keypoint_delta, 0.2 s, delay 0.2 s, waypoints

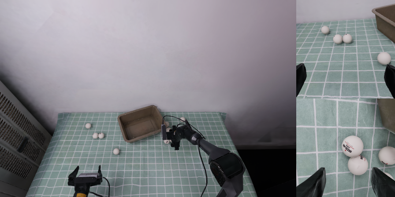R 172 859 446, -11 96 27, -5 -28 96, 55. L -283 795 248, -8 34 94, 99 10 5, 100. Camera 950, 2 73 68, 100 -2 0

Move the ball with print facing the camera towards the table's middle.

R488516521501501492498501501
